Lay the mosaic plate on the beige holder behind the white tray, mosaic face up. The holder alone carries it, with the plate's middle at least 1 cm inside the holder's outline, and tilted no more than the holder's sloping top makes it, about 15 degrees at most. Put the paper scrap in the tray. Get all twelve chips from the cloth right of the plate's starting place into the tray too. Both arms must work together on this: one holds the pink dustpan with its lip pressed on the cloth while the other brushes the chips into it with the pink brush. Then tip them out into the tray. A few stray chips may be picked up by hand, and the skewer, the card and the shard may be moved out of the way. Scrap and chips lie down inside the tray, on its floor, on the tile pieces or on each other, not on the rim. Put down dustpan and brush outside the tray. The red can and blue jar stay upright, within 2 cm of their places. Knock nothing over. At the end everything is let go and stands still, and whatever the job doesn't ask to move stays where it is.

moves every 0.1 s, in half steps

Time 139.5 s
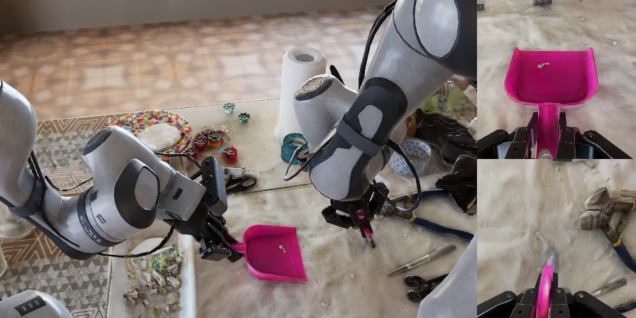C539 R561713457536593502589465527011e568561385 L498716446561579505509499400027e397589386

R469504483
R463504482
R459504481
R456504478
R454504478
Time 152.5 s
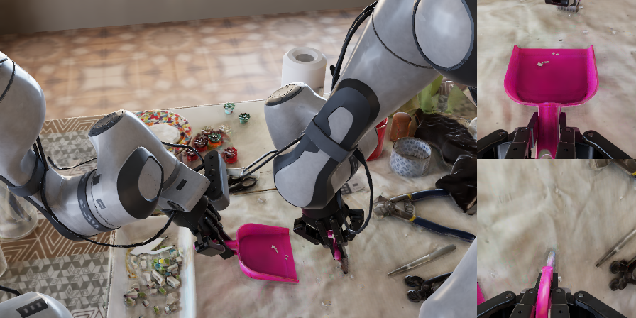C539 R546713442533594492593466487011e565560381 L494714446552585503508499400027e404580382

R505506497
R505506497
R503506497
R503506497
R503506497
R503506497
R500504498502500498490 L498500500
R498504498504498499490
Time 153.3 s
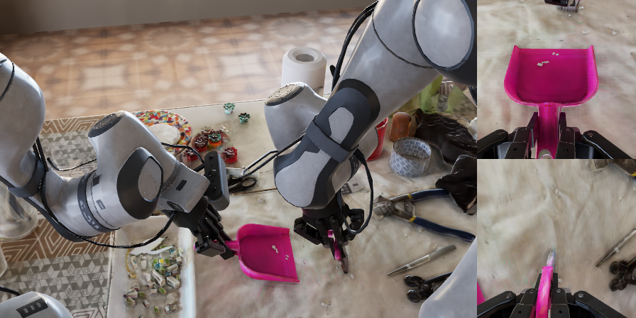C539 R546713443534594492593466487011e565560381 L494714446552585503508499400027e404581382

R492504498
R489504496
R483504494
R477504495
R470504496
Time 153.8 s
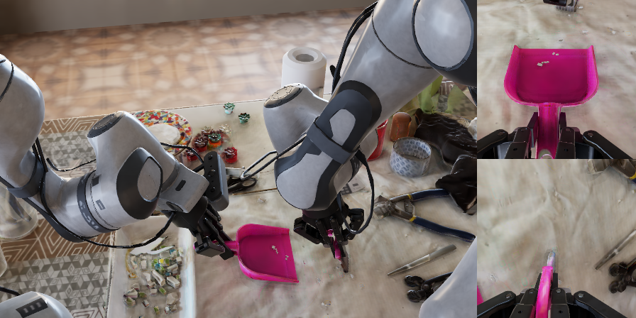C539 R546713443534594494593465487011e565560381 L494714446553585503508499400027e403581382

R464504496 L502500498
R460504497
R455504499
R456504497
R456504497
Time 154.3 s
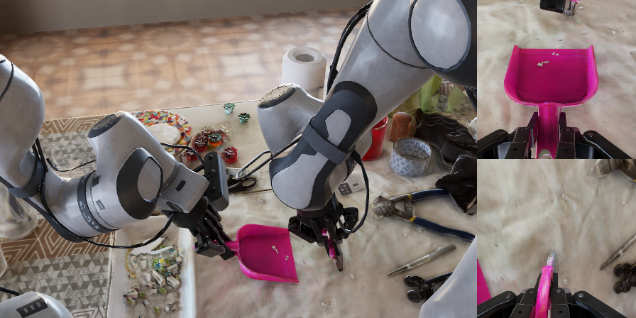C539 R544713444534594495593466487011e565560382 L494714446553585503508499400027e403581382

R456504495
R456504495
R455504492
R455504492 L500502500
R455504490
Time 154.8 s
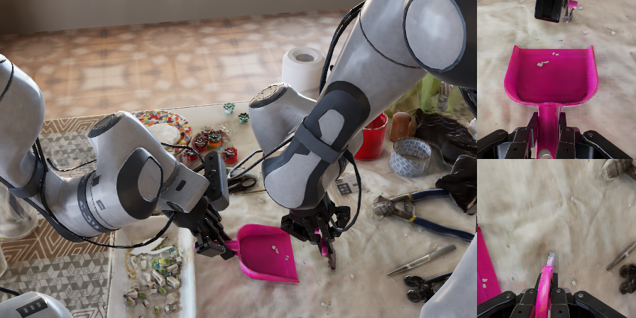C539 R541713445534594496593466487011e563561383 L494714445553585503507499400027e403581382

R455504490
R453504490
R454504488
R454504488
R454504488496504501490
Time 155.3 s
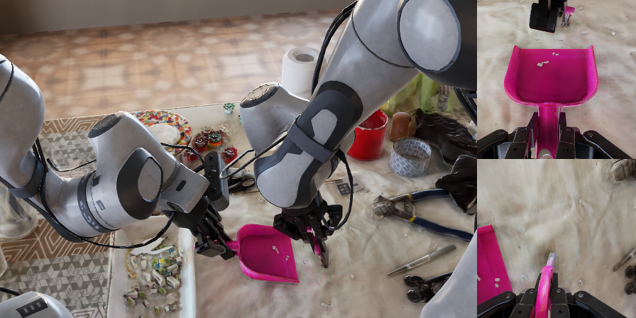C539 R537713446534594497593466487011e562562384 L495714445553585503508499400027e403581382

R452504486494504501490
R452504486494504501490
R452504486493504503490 L500504500
R452504484493504503490
R452504484495502503490
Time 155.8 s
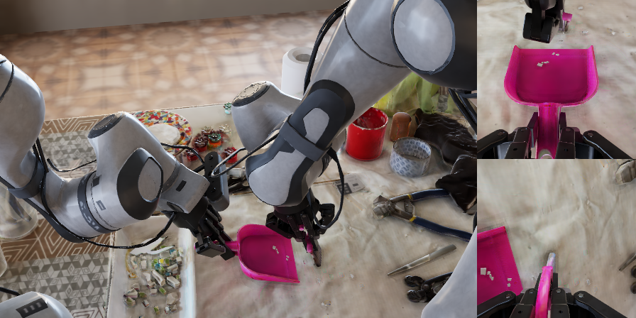C539 R534713447534594496593466487011e561563385 L495714445553585503508499400027e403581383

R452504484495502503490
R450504483495502505490
R450504483495502505490 L498504500
R452504484495504505490 L498504500
R452504484495504505490 L498504500
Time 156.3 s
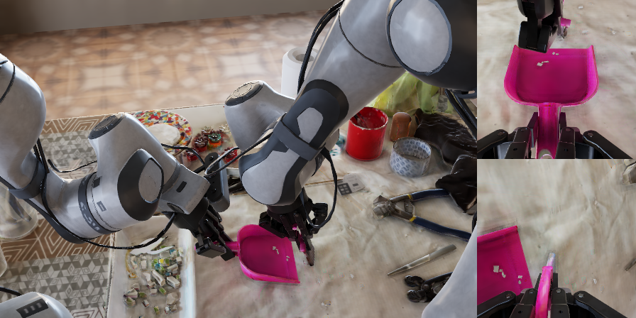C539 R530713447533594497593466487011e560563386 L495715445553585503508499400027e404581383

R452504484495504505490 L498504500
R452504484494502507490 L498506500
R452504484494502507490 L498504500
R452504484494502507490 L500504500
R452504484494502507490
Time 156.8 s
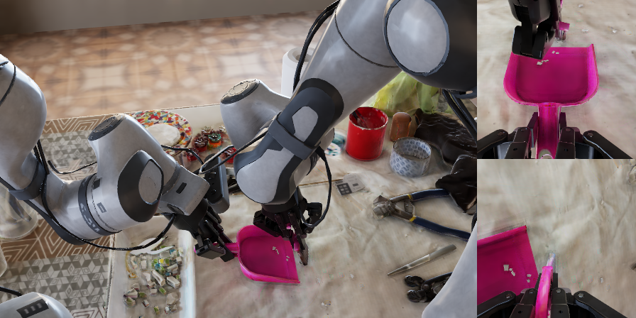C539 R527713448532595497594468487011e559563386 L494715445553585503508499400027e404582383

R452502484494502507490 L500504500
R454502484496502509490
R454500484496502511490
R454498484495500513490
R452496484497500516490
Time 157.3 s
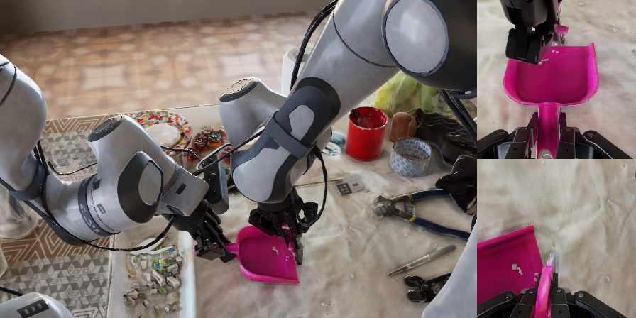C539 R525713448530595496594470485011e559563386 L494716445552585503508499400027e404582383

R450494485498498520490
R448492485497498524490 L504498501
R452490484499498524490 L506496501
R450490483500498527490 L506496501
R444490484500496527490 L506496499
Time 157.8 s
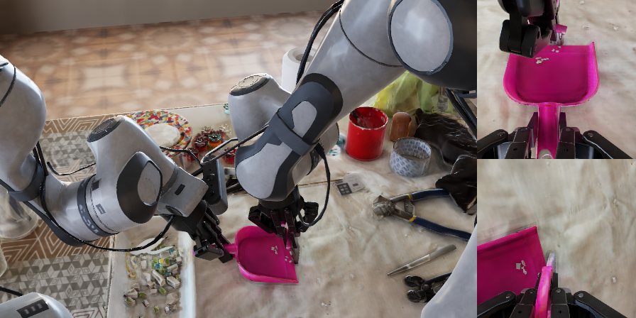C539 R524713448523597496596477484011e560563386 L494716445552585503508499400027e404582383

R440488483500496529490 L506496499
R438474483501496525490 L506496499
R454462478499496516490 L506496499
R473446476498496508490 L506496499
R487428477498496502490
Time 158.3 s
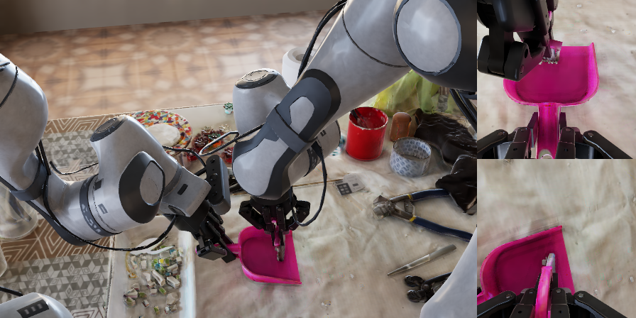C539 R518710449514599498598486484011e561562384 L495716445553585503507500400027e404582384

R507434475497494497490 L493500503
R523444470495490495490 L489502504
R543460462495484493490 L489502504
R563474456496478491490 L489502502
R583480455497474487490 L490502500
